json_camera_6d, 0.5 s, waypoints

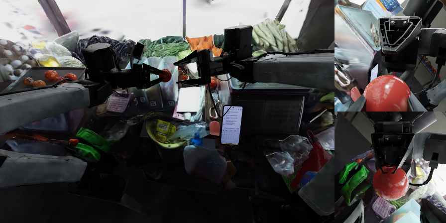R 39 -123 462, -98 16 9, -16 -98 -7, 56. L -13 -114 462, 99 -10 12, 12 6 -99, 33. Camera 651, -7 -63 -77
{"right": {"position": [0.039, -0.123, 0.462], "rotation": [-0.081, 0.086, -0.993, -0.163, -0.984, -0.072], "gripper": 0.056}, "left": {"position": [-0.013, -0.114, 0.462], "rotation": [-0.091, -0.993, -0.076, 0.125, 0.064, -0.990], "gripper": 0.033}}

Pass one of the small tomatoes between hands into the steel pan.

{"right": {"position": [0.007, -0.117, 0.461], "rotation": [-0.083, 0.082, -0.993, -0.162, -0.985, -0.067], "gripper": 0.056}, "left": {"position": [-0.013, -0.115, 0.462], "rotation": [-0.093, -0.993, -0.077, 0.128, 0.065, -0.990], "gripper": 0.029}}
